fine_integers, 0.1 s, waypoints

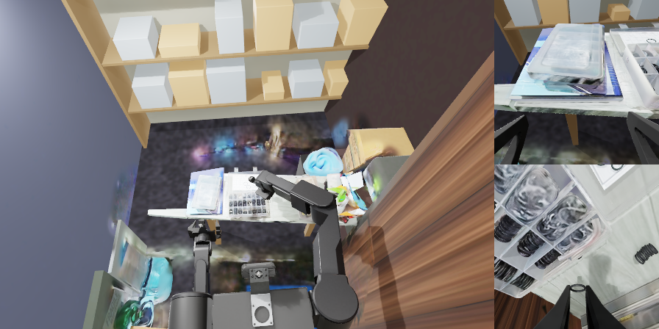R 549 -102 64, -5 -18 -98, 73 -68 9, 15. L 440 216 60, 92 -2 -39, -3 -100 -1, 99. Camera -86 23 1335, 55 -2 -83, -8 -100 -3
54893,-10156,6394,27439,11842,-1769,1466,43992,21637,6019,26101,-476,17363,9901

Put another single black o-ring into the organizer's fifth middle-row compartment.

53082,-490,6159,30485,6326,-287,972,43992,21637,6019,26101,-476,17363,9901
